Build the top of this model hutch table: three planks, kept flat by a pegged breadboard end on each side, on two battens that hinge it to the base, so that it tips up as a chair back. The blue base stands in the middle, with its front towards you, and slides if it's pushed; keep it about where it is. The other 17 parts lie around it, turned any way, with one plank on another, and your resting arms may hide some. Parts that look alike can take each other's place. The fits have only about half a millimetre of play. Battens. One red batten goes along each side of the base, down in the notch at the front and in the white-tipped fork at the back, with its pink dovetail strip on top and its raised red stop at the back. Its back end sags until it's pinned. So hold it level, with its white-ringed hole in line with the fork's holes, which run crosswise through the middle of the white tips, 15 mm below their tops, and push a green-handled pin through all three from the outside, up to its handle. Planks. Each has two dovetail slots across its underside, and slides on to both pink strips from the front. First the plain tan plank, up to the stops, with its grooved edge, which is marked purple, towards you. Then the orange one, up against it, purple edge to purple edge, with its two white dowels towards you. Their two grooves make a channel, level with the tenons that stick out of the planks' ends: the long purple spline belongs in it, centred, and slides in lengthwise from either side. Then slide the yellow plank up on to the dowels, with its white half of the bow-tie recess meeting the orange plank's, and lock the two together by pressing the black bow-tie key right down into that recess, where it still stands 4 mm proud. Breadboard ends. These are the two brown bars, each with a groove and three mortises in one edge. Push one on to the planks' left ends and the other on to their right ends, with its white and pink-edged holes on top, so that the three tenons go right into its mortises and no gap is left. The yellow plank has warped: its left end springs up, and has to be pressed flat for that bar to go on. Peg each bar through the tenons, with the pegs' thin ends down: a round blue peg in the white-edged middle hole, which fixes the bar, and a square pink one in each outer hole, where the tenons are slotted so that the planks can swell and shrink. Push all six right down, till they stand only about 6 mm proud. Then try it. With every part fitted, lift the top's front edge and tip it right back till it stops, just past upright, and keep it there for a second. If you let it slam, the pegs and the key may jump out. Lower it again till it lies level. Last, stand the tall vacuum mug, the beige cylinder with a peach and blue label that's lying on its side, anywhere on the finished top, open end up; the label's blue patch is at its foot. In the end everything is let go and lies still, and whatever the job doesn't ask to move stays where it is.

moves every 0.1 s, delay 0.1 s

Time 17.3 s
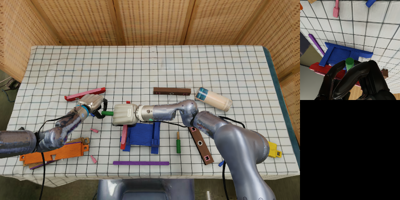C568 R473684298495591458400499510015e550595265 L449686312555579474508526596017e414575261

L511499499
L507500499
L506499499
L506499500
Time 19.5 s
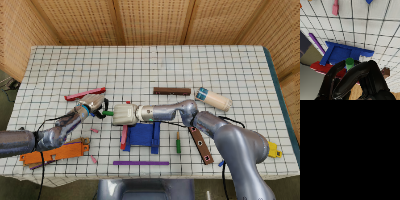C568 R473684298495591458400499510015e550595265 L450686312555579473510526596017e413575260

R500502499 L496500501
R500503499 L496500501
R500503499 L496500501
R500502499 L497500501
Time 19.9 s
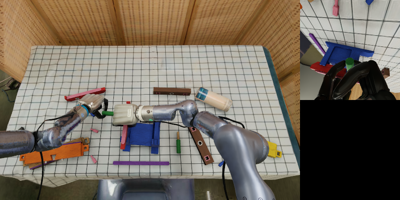C568 R473684298495591458400499510015e550595265 L449686312555579473510526596017e413575260

L497500501
L498500501
hold
hold
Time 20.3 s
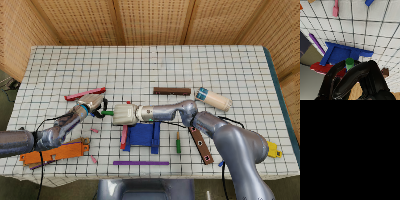C568 R473684298495591458400499510015e550596265 L448686312555579473509526596017e413575260

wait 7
L504500499
L507501498
L506501498
L507500499
L509500499
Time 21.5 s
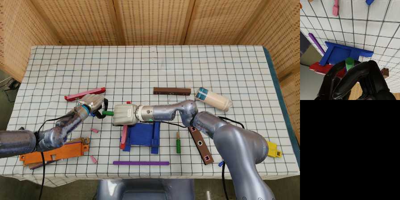C568 R473684298495591458400499510015e550596265 L449686312555579473509526596017e414574260

L509500499
L508500499
L511499499
L511499499
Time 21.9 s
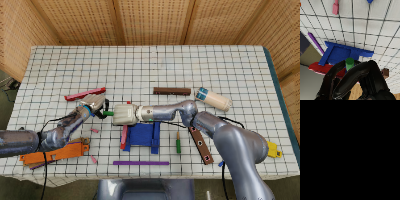C568 R473684298495591458400499510015e550596265 L450686312554580474508527596017e415574261

L511499499
L511499499
L511498499
L511498499
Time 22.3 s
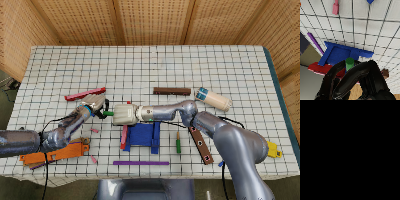C568 R473684298495591458400499510015e550596265 L450686312554580474507526596017e416574261

L511498499
L511498499
L511498499
L511498499
L511498499
L511498499
L511498499
L511498499
L511498499
L505498500
L500498500
L497498500
L494499501
L493500501
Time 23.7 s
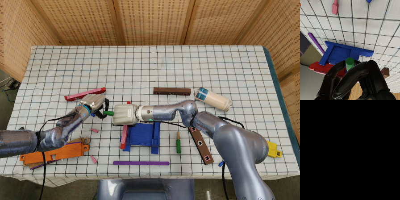C568 R473684298495591458400500510015e550596265 L449686312555579473509526596017e414574260

L496499501
hold
R500498499
R500495499
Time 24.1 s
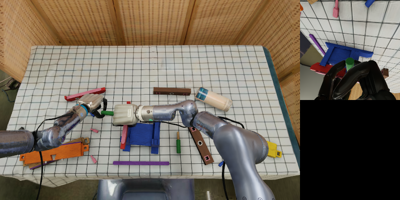C568 R473684298495591458400500510015e550595265 L448686312555579473509526596017e413574260

R499492499
R499491500
R498493501
R498495502
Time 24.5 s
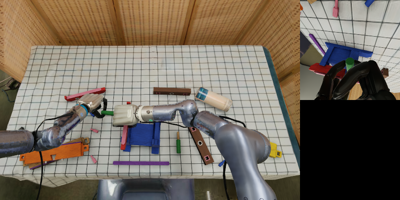C568 R474683297497591458400501509015e550594265 L448686312555579473509526596017e413574260

R498495502
R498495502
R498495502
R498495502
R498496502
R498497502
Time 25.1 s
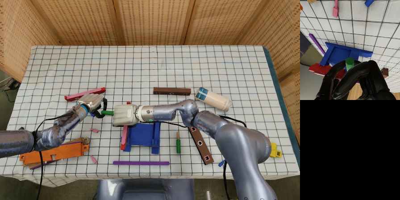C568 R474683297497591458400500509015e550594265 L448686312555579473509526596017e413574260

R498497502
R498498501
R498498500
R498499500
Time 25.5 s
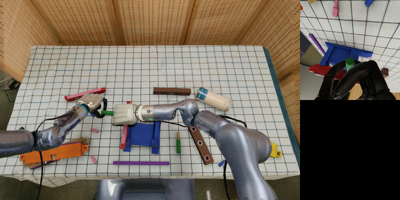C568 R474683298496591458400500510015e550593265 L448686312555579473509526596017e413574260

hold
hold
R499500498
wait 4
L504501499
L507501498500501500490
L506501498
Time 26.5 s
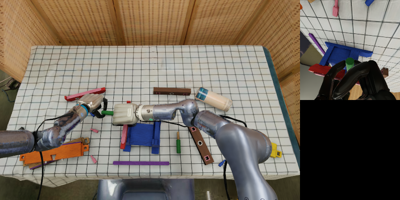C568 R474682298496591458400500510015e550593265 L449686312556579473509526596017e413574260

L505501499
L507500500
L506500500
L506500499
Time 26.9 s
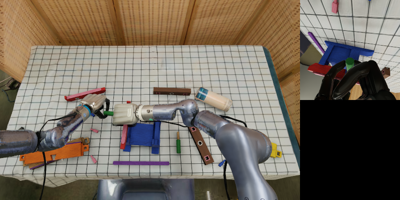C568 R474683298496591458400500510015e550593265 L451686312555579473510526596017e415574261

L508500499
L508500499
L506500500
L505500500
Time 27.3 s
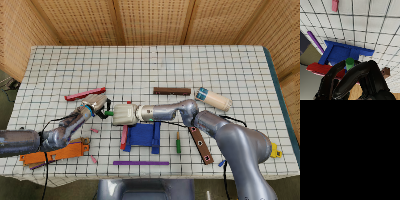C568 R474683297496591458400500510015e550593265 L452686312555579473509526596017e416574261

L505500500
L505500500
L505500500
L504500500
L504500500
L504500500
L504500500
L504500499
L504500499
L504500500
L504500500
L500500500
L496499500
L493499500
L491499500
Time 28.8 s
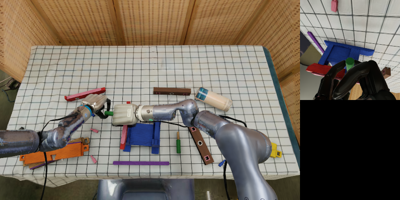C568 R473682297496591458400500509015e550593265 L452686312555579472510526596017e415575261

R501501502 L490500501501499501490
L492500501
L496500501
L496500501
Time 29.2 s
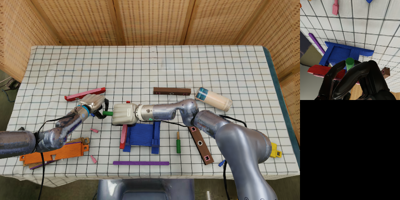C568 R473682298495591458400499509015e550593265 L450686312555579473510526596017e413575260

R501503497 L497500501
R502505496 L497500501
R501505496 L497500501
R501504496 L497500501
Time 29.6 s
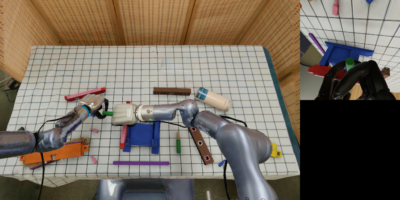C568 R473682298495591459400499510015e551594265 L450686312555579473510526596017e413575260

R501504496 L498500501
R501504496
R501504496
R502504496
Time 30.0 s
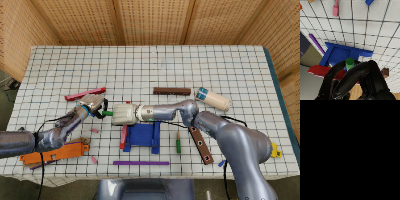C568 R473682298495591459400499510015e551594265 L449686312555579474509526596017e413575260

R502504496
R501504496
R501504496
R501504496
R501504496
R501504496
R501504496
R501504496 L504500499
R501504496 L507501498
R501504496 L507501498
R501504496 L510500498
R501504496 L511499498
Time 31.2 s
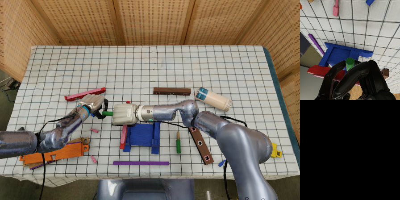C568 R473682298495591459400499510015e551594265 L450686312554580474508526596017e415575261

R501503496 L511499499
R501503496 L510500499
R501503497 L513499499
R501502498 L510499499
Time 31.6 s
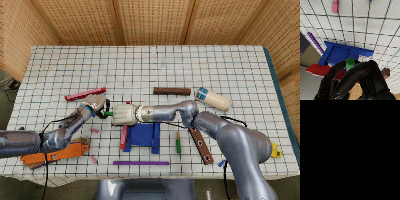C568 R473683297495591458400499510015e551594265 L452686312554580474508526596017e416574261

R501502499 L509499499
R501502499 L509499499
R501502498 L509499499
R501502499 L509499499
R501502499 L509499499
R501502499 L509498499
R501502499 L509498499
R501502499 L509498499
R501502499 L509498499
R501502499 L509498499
R501502499 L509499499
R501502499 L508499499
R501502499 L508498499
R501502499 L503498498
R501502499 L499498498
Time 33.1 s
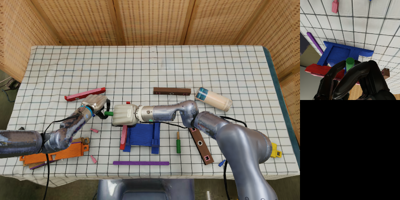C568 R473683297495591458400499510015e551594265 L452686312554580474508525596017e416574261

R501502499 L496499498499500498490
R501502499 L494500498
R501502499 L492501498
R501502499 L494501498
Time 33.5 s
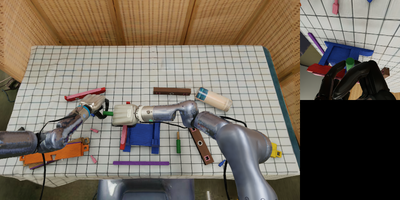C568 R473683297495591458400499510015e551594265 L450686312555579474509525596017e414574261

R501502499 L497500498
R501501499
R501502502
R501502505 L501500498
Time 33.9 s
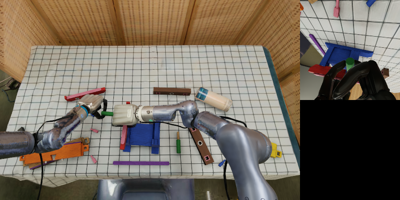C568 R473683297495590458401499510015e551594265 L449686312555579474509526596017e413574260

R501501504 L501501498
R501500503 L501501499
R501499502
R501499502
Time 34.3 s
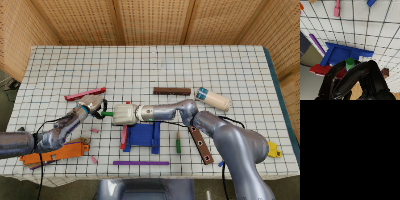C568 R473684298496590458400500510015e550595265 L449686311555579474509526596017e413574260

R501499502
R501499502
R501499502
R501499502
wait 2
L504500499
L507500499
L506500499
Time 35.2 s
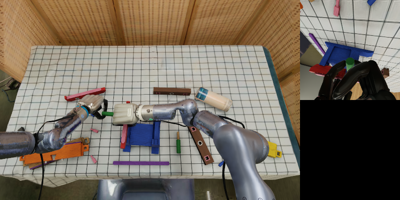C568 R473683298496591458400500510015e550595265 L450686311556579474508526596017e414574260

L506500498
L507500498
L507500498
L509500498
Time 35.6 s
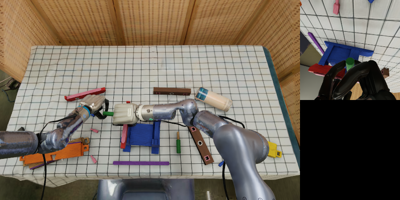C568 R474683298496591458400500510015e550595265 L450686311555579474508526596017e415574261

L512500498
L513500498
L512499498
L511499498
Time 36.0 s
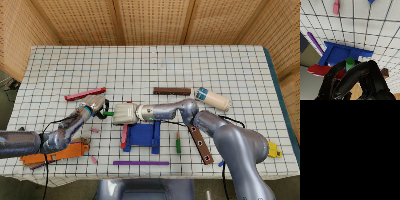C568 R474683299496591458400500510015e550595265 L451686311555580475507526596017e416574261

L511499498
L511498498
L511498498
L511499498
L511499498
L511498498
L511498498
L511498498
L511498498
L511498498
L511498497
L503498499
L496498501
L492498501
L489499501
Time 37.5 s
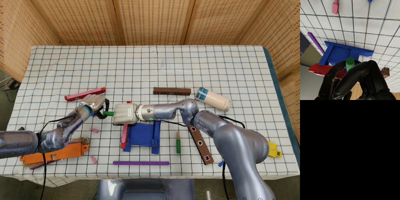C568 R474684298496591458400500510015e550595265 L450686312555579474509526596017e414574261

L491498501
L497496501
L500496502
L501498502
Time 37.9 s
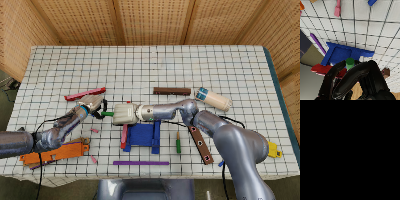C568 R474684298496591458400500510015e550595265 L449685311556579473509527596017e413574260

L504499501
L508500500
L506500500
L506499499
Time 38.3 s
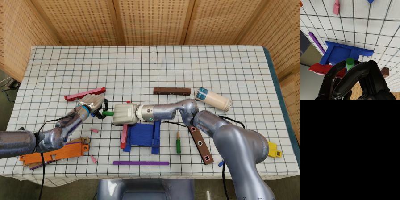C568 R474684298496591458400500510015e550595265 L450685311555579474509526596017e414574260

L507499499
L508499499
L511499499
L513499499
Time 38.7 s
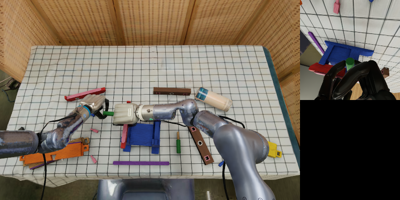C568 R474684298496591458400500510015e550595265 L451685311555580474507526596017e416574261

L515499499
L514498498
L514498498
L513498498
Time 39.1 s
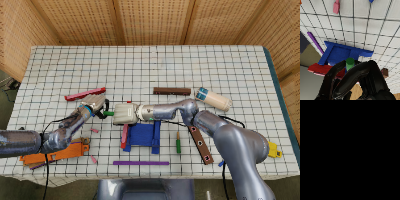C568 R474684299496591458400500510015e550595265 L451686312554580475506526596017e417574261

L513498498
L513498498
L513498498
L513498498
L513498498
L513498498
L513498498
L513498498
L513498498
L513498498
L506498500
L498497501500502498490
L494497501
L491498501
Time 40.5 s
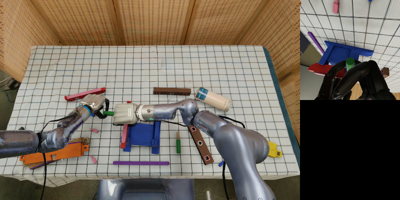C568 R474683298496591458400500509015e550595265 L451685312555579474509526596017e415574261

L492503501
L495507501
L500504501
L502501501
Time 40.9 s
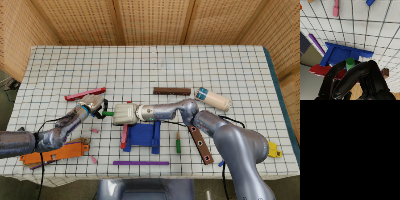C568 R474683298496591458400500509015e550595265 L449686312556579473509526596017e413575260

L506499500
L508500499
L507500499
L506500500
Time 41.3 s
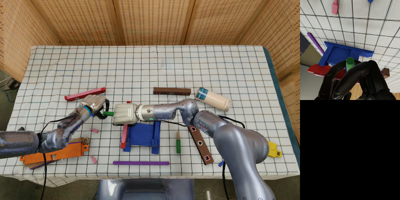C568 R474683298496591458400500509015e550595265 L451687311555579474508526596017e415575261

L509499500
L510499500
L513498499
L515498499
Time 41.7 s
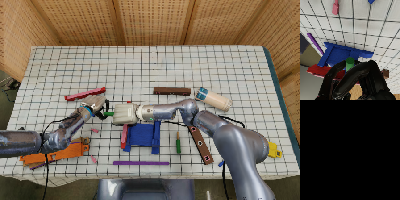C568 R474683298496591458400500509015e550595265 L451687311554580475507526596017e417575262

L517498499
L516497499500503498490
L516497499500503498490
L516497499500503498490
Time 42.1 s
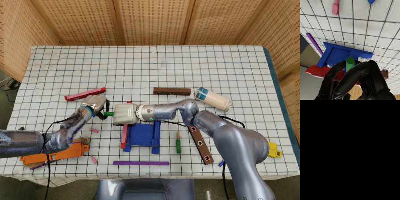C568 R474684298496591458400500510015e550595265 L451687312554580475506526596017e418575262

L516497499500503498490
L516497498500503497490
L516497498500502497490
L515497498499502497490
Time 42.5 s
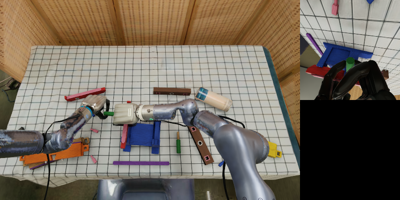C568 R474684298496591458400500510015e550595265 L451687312553581475507526596017e418575262

L515497498499502497490
L516497498500502497490
L516497498500502497490
L515497498500502497490
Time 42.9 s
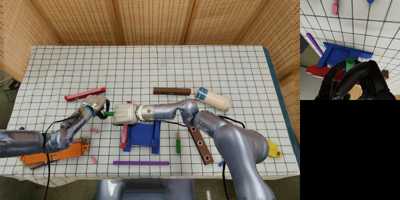C568 R474684298496591458400500510015e550595265 L451687312554581475506526596017e418575262

L515497498500502497490
L516497498500502497490
L507497499500502498490
L498496500500502498490
L494497500
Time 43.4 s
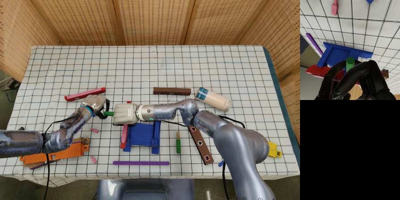C568 R474684298496591458400500510015e550595265 L451687312554580474508525596017e417575262

L491499501
L492498502
L496496503
L499496504
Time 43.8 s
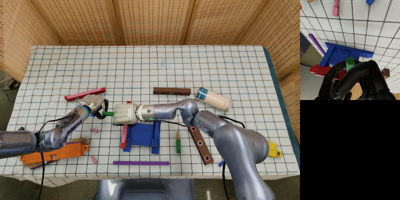C568 R474684298496591458400500509015e550595265 L449686312555579473509526596017e414575261

L500498503
L504499501
L508499501
L507499501
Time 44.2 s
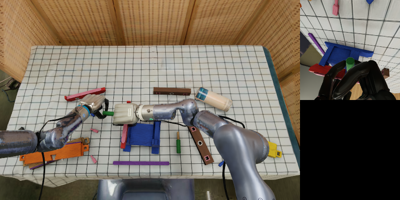C568 R474684298496591458400500510015e550595265 L451686312555579474509526596017e415574261

L506499501
L509498500
L510498500
L513498500
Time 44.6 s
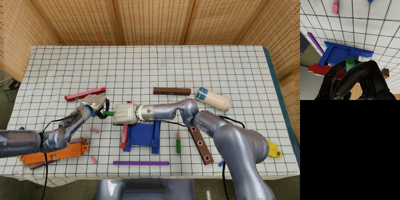C568 R474684298496591458400500510015e550595265 L451686312554580474508526596017e417574262

L515498500
L517498500
L516497499500502497490
L516497499500502497490
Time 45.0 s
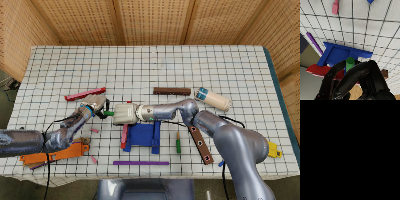C568 R474684298496591458400500510015e550595265 L451687312553581475506526596017e418574262

L516497499500502497490
L516496499499502497490
L516496499500502497490
L516496499500503497490
